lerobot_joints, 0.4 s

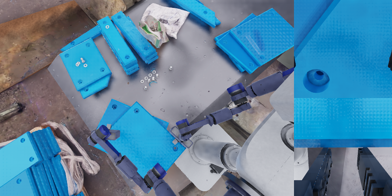R joints -48 120 26 -54 2 87 -25, 171 143 114, -3 0 -100, 100 6 -3, 20. L joints 27 89 -90 -70 -12 101 44, 506 453 176, 7 -19 -98, -71 -69 9, 78. Camera 326 287 1196, 18 -16 -97, -67 -74 -1
{"right_j1.pos": -47.9, "right_j2.pos": 119.7, "right_j3.pos": 25.8, "right_j4.pos": -54.0, "right_j5.pos": 2.0, "right_j6.pos": 86.9, "right_j7.pos": -25.3, "right_grip.pos": 25, "left_j1.pos": 26.6, "left_j2.pos": 88.9, "left_j3.pos": -90.4, "left_j4.pos": -70.0, "left_j5.pos": -12.0, "left_j6.pos": 100.7, "left_j7.pos": 43.8, "left_grip.pos": 95}

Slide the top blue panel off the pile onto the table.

{"right_j1.pos": -47.9, "right_j2.pos": 119.7, "right_j3.pos": 25.8, "right_j4.pos": -54.0, "right_j5.pos": 2.0, "right_j6.pos": 86.9, "right_j7.pos": -25.3, "right_grip.pos": 25, "left_j1.pos": 30.5, "left_j2.pos": 77.4, "left_j3.pos": -92.5, "left_j4.pos": -71.4, "left_j5.pos": -27.6, "left_j6.pos": 102.7, "left_j7.pos": 76.1, "left_grip.pos": 95}
